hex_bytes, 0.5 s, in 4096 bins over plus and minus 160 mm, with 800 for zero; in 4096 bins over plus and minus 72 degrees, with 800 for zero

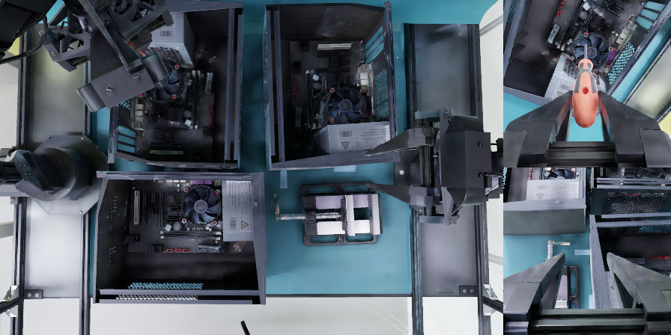R 199 473 20, -71 70 -1, -1 1 100, 42. L -172 463 195, 0 100 0, -90 0 -43, 22. Camera 830, 2 100 5, 100 -2 0

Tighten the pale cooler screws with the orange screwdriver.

8008008008008008006687017DAA368027FD6CBFFF
